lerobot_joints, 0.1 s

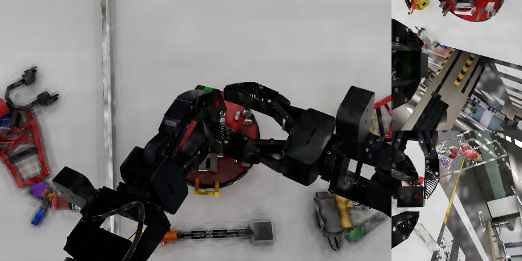R joints -17 -52 48 -107 -56 3 14, 445 -43 245, 52 82 -23, 78 -56 -27, 48. L joints -4 31 -46 -118 139 -23 8, 450 -21 236, 78 -57 -26, 47 25 85, 40. Camera 203 11 1071, 25 -2 -97, -8 -100 0
{"right_j1.pos": -16.8, "right_j2.pos": -51.7, "right_j3.pos": 48.0, "right_j4.pos": -107.3, "right_j5.pos": -55.5, "right_j6.pos": 2.7, "right_j7.pos": 13.9, "right_grip.pos": 49, "left_j1.pos": -3.7, "left_j2.pos": 30.6, "left_j3.pos": -46.0, "left_j4.pos": -118.2, "left_j5.pos": 139.0, "left_j6.pos": -23.1, "left_j7.pos": 8.4, "left_grip.pos": 40}

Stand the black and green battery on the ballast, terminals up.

{"right_j1.pos": -17.1, "right_j2.pos": -51.2, "right_j3.pos": 48.2, "right_j4.pos": -106.9, "right_j5.pos": -55.2, "right_j6.pos": 2.9, "right_j7.pos": 13.7, "right_grip.pos": 49, "left_j1.pos": -3.7, "left_j2.pos": 30.6, "left_j3.pos": -46.0, "left_j4.pos": -118.2, "left_j5.pos": 139.0, "left_j6.pos": -23.1, "left_j7.pos": 8.4, "left_grip.pos": 0}
